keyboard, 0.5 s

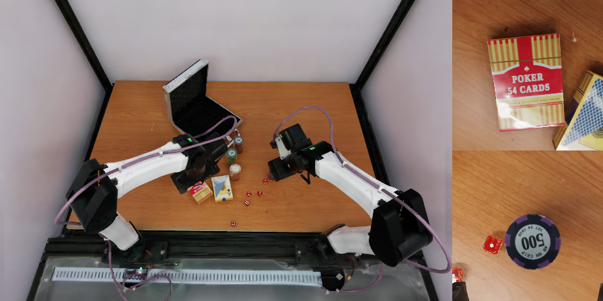R 179 819 434, -17 92 36, 90 0 43, 66. L -107 820 393, -9 98 20, 84 -3 54, 89. Camera 934, -1 85 52, 100 1 0

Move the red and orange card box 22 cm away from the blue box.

R> d2 f1 s2 k1 x1 L> d2 f2 s2 q1
